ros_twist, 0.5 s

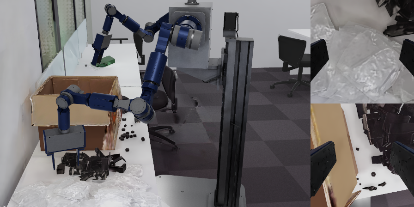R 616 -238 368, 32 8 -94, -1 -100 -9, 65. L 508 509 127, 15 -22 -96, -85 -53 -1, 86. Base. Camera -79 1740 867, 16 -92 -34, -98 -17 0

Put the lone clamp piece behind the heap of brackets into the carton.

right_twist: {linear: {x: 0.000, y: 0.000, z: 0.000}, angular: {x: 0.00, y: 0.00, z: 0.00}}
right_gripper: {position: 0.066}
left_twist: {linear: {x: 0.000, y: 0.000, z: 0.000}, angular: {x: 0.00, y: 0.00, z: 0.00}}
left_gripper: {position: 0.086}
cmd_vel: {linear: {x: 0.020, y: -0.028}, angular: {z: -0.100}}
